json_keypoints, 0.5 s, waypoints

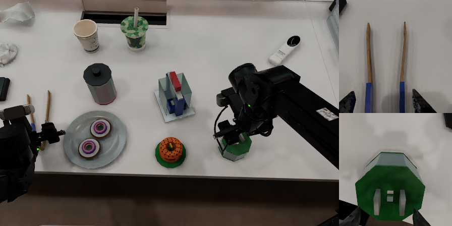R 285 -199 89, 0 1 -100, 37 -93 -1, 51. L 327 365 40, 80 23 -55, 27 -96 0, 57. Camera 8 -6 737, 47 -1 -88, 1 -100 2
{"right": {"points": [285.2, -199.7, 208.5, 271.8, -166.0, 88.7, 297.9, -232.0, 88.3]}, "left": {"points": [231.0, 337.8, 106.1, 337.6, 327.9, 39.7, 316.6, 401.9, 39.4]}}

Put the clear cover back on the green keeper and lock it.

{"right": {"points": [285.0, -198.7, 192.4, 272.8, -166.4, 72.2, 298.7, -231.8, 72.6]}, "left": {"points": [230.9, 338.9, 106.2, 337.5, 328.6, 39.9, 316.8, 402.4, 39.4]}}
